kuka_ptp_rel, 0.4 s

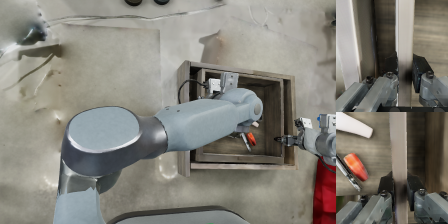R joints -2 17 -87 96 112 -23 25, 277 -417 95, 6 0 -100, -7 -100 0, 14. L joints 11 -86 67 -68 -126 14 -63, 422 -101 93, 20 -2 -98, -7 -100 1, 14. Camera 296 195 871, 11 -22 -97, -2 -98 21

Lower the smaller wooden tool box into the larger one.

R: PTP_REL {A1 0.00, A2 0.01, A3 -0.03, A4 0.12, A5 -0.18, A6 0.10, A7 0.09}
R: GRIP(29.4)
L: PTP_REL {A1 0.00, A2 -0.45, A3 0.11, A4 0.25, A5 0.14, A6 -0.26, A7 -0.53}
L: GRIP(29.5)
